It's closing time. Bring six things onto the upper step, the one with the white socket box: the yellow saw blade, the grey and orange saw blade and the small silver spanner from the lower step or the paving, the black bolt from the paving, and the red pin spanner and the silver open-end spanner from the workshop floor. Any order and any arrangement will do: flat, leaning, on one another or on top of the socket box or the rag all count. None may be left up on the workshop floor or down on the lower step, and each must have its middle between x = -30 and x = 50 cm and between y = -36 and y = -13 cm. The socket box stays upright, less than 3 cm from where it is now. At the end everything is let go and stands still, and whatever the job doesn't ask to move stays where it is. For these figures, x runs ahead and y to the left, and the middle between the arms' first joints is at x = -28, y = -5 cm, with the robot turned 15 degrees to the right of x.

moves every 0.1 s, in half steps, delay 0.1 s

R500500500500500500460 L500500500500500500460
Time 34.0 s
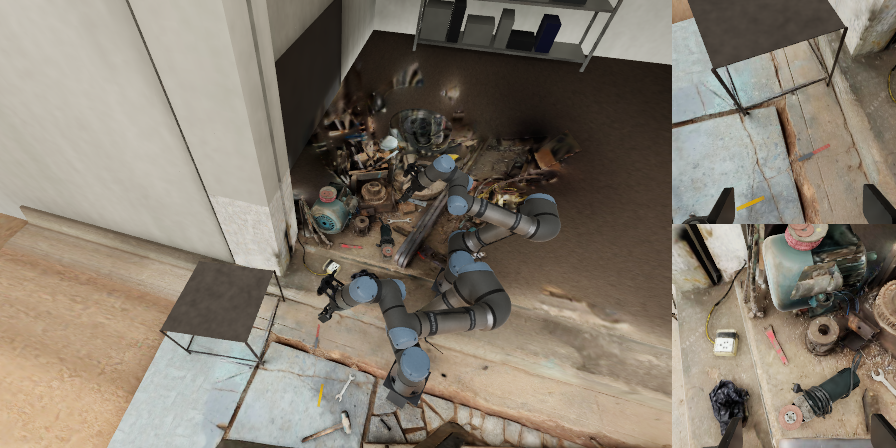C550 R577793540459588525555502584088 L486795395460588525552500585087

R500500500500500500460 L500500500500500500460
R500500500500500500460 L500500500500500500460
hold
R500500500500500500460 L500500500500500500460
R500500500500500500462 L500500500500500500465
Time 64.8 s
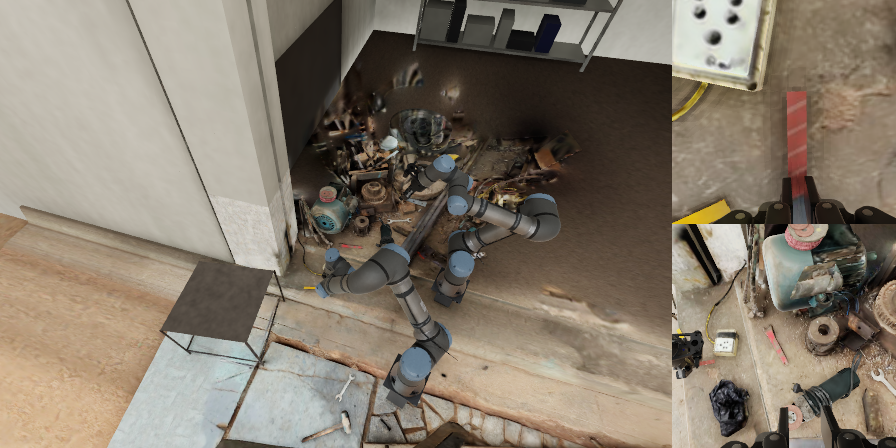C550 R577793540459588525555502584026 L495929496500600500590499456012

L519502523
L510502510
L506500505
L504500502
hold
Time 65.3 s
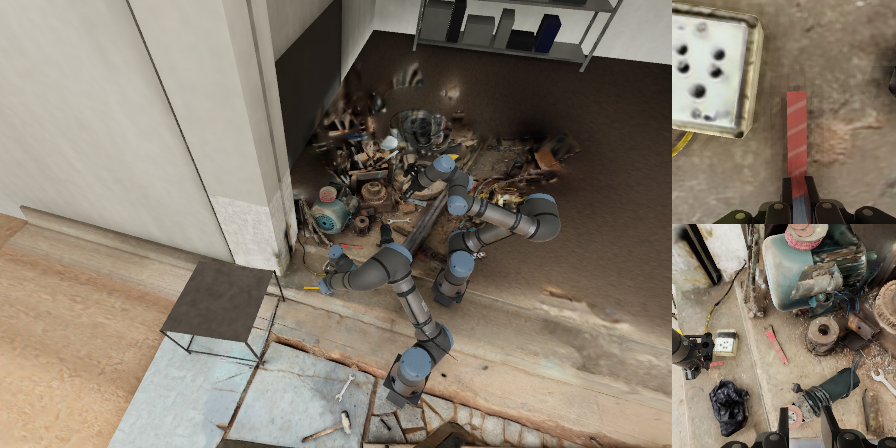C550 R577793540459588525555502584026 L497929499500600500589499455012

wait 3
L497510500
L499520498
L499522498
L497522500
L497516500500500500514
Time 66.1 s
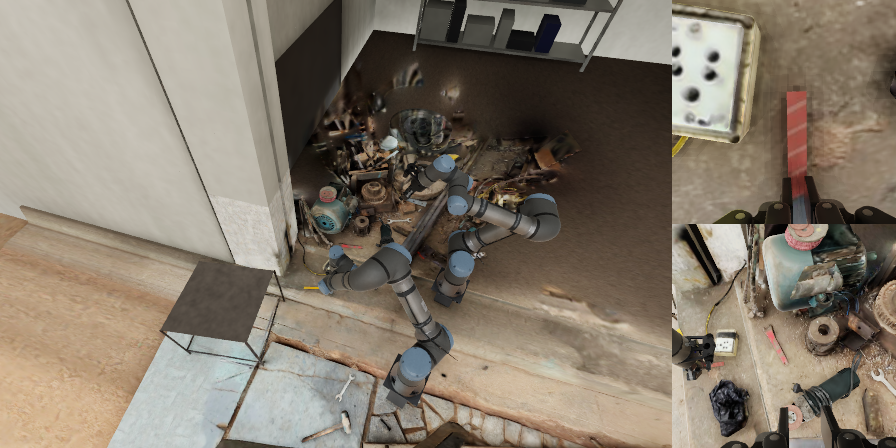C550 R577793540459588525555502584026 L497931499501600500589499455012

L497512500500500500514
L497506500500500500514
L497504500501500502514
L498498501501500502509
L498496501
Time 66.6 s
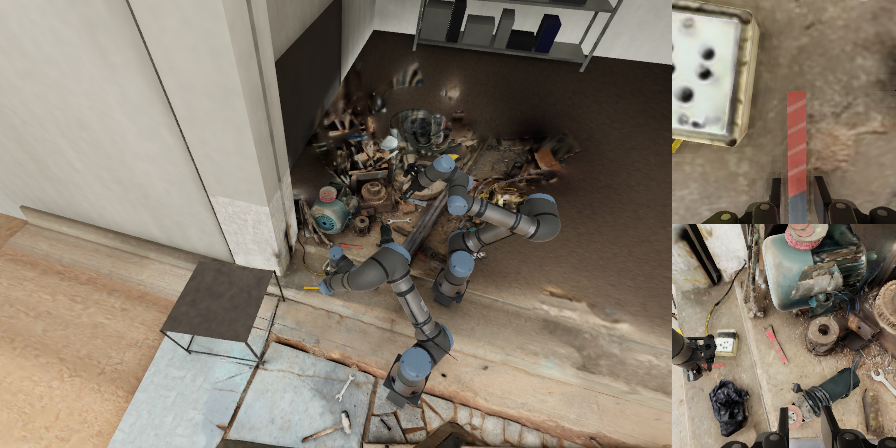C550 R577793540459588525555502584026 L497932499500600500589500455026

L499488498
L500480500
L500470500500500500517
L500462500500500500517
L500458500500500500517
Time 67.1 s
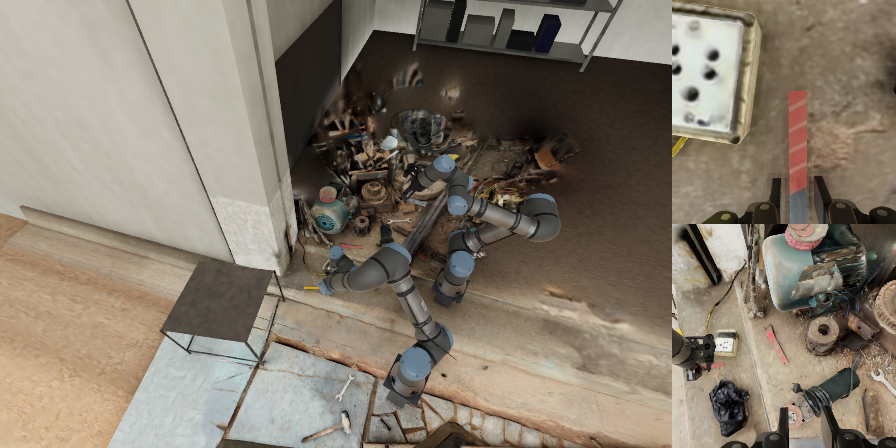C550 R577793540459588525555502584026 L497930499500600500589500455026

L500454500500500500517
L500452500500500500505
L500452500
L500462500
L500474500
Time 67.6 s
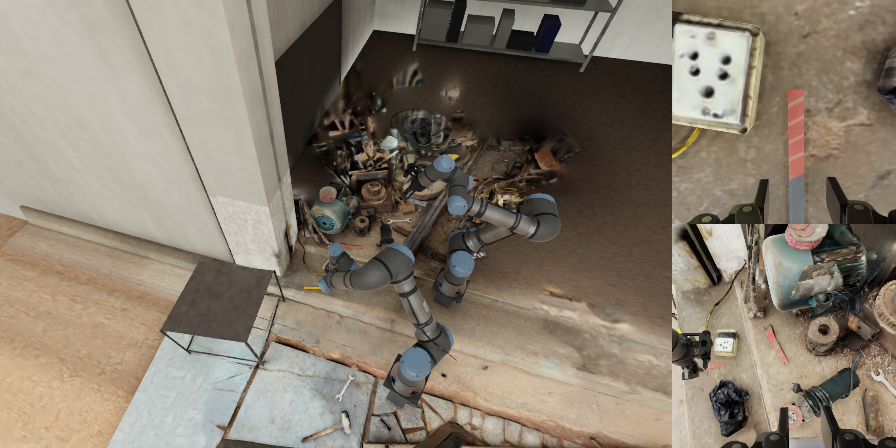C550 R577793540459588525555502584026 L497924499500600500589500455043

L500484500
L500490500
L500494500
hold
hold
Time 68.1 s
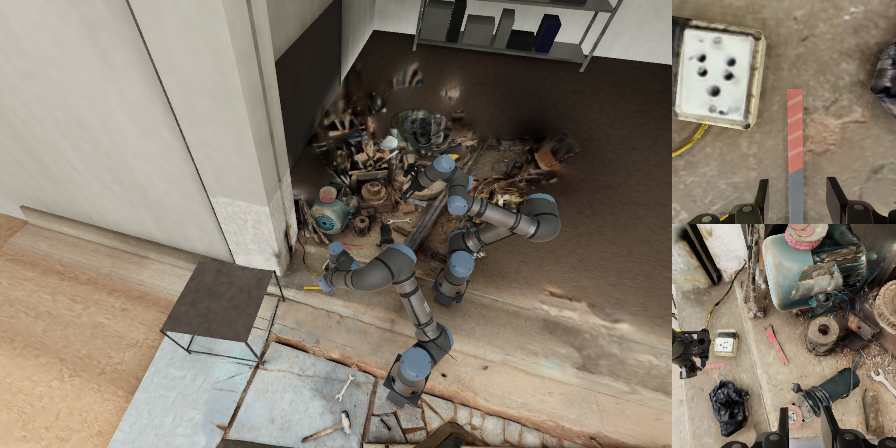C550 R577793540459588525555502584026 L497922499500600500589500455043

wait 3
L494504492500496500500
L477510472499486498500
L454520437498470497500
L426530396495450494500
L402542351496430491500
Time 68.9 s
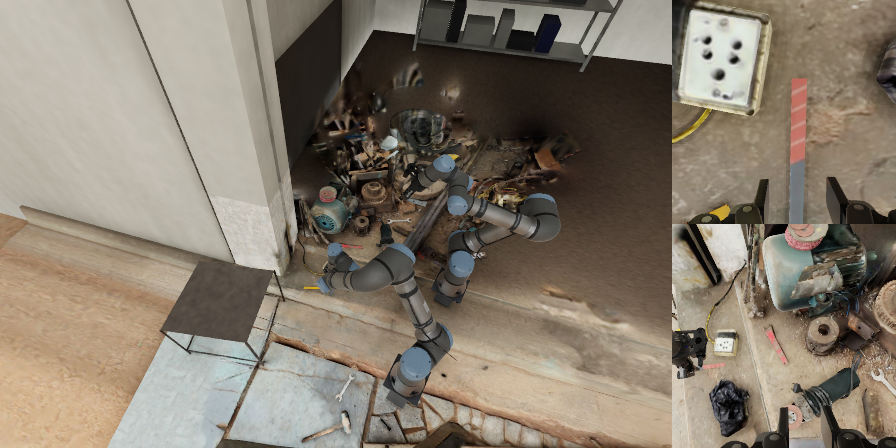C550 R577793540459588525555502584026 L494923495501600499592499462043

L386550306493410488500
L381556262492392486500
L409544306494412489500
L416546279493400488500
L428550255492388486500
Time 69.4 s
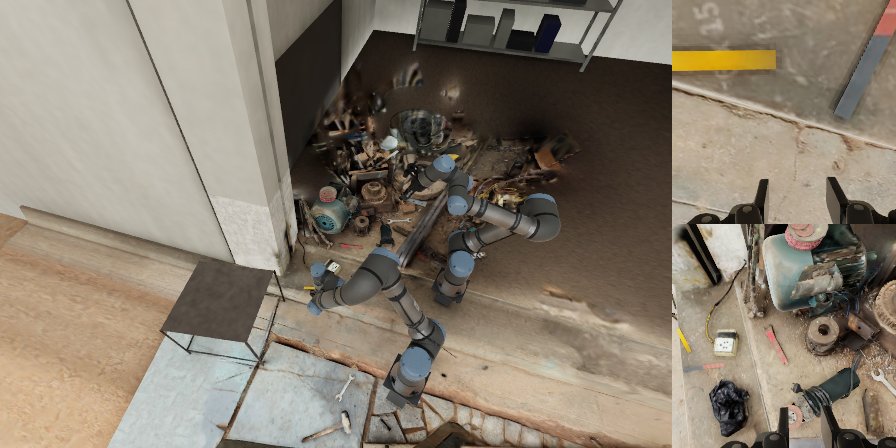C550 R577793540459588525555502584026 L478931465508600498599492508043

L447538300492408489500
L458542268490392487500
L477544243490376483500
L488534292492400486500
L508536268491384484500
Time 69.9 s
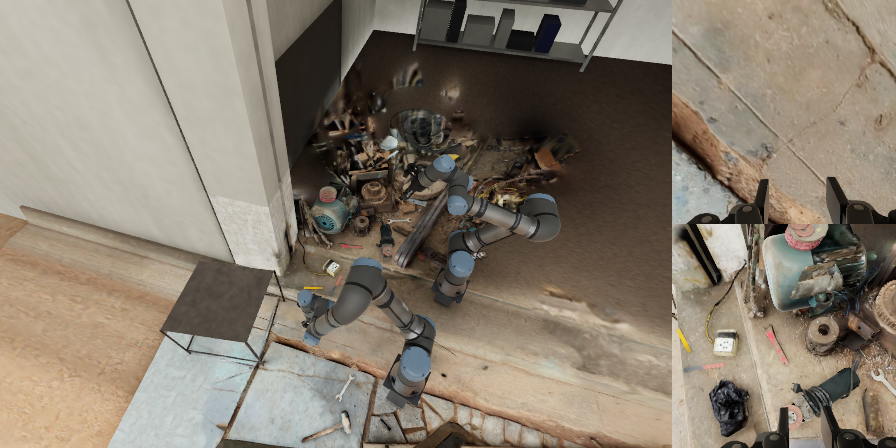C550 R577793540459588525555502584026 L470937429516599500578487561043

L531534259489372481500
L558534241488354477500
L552526298491382482500
L573522302492376479500
L588518316491372477500
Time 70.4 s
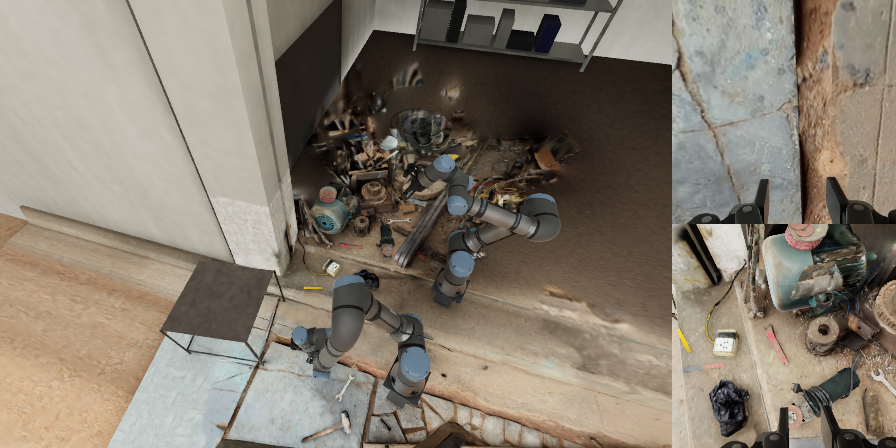C550 R577793540459588525555502584026 L475942398523597507530486594043

L606514320490362473500
L621508334490358470500
L625504356490362470500
L620498384491370472500
L611494411494384475500
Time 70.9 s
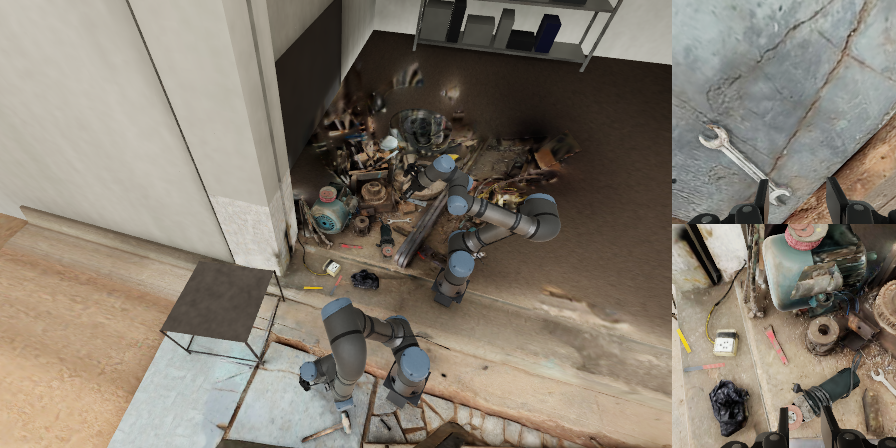C550 R577793540459588525555502584026 L491944372527594520460492591043

L596492434496400478500
L576492454499420481500
L555494470499442486500
L534496482498464491500
L517498490499480496500
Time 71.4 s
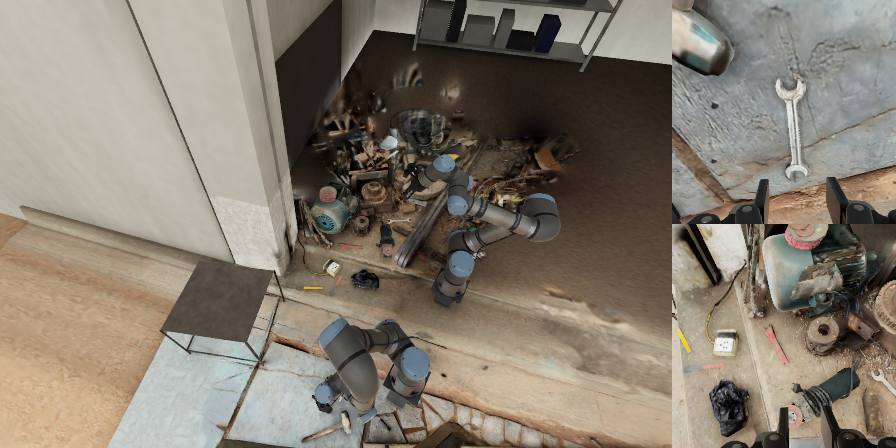C550 R577793540459588525555502584026 L505943361525591532420501560043

L508498494500490497500
L503498498
hold
hold
hold
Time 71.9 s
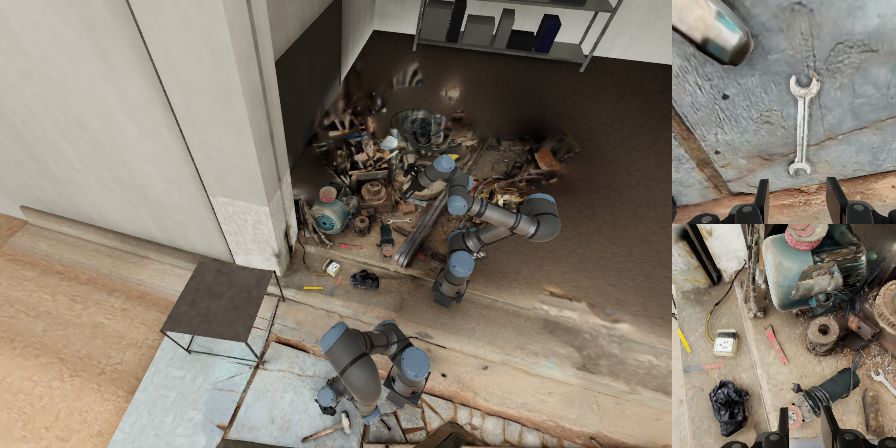C550 R577793540459588525555502584026 L506943361525591533417502556043

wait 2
L498512501
L497540510
L498580521
L503618535
L510642547498502501500
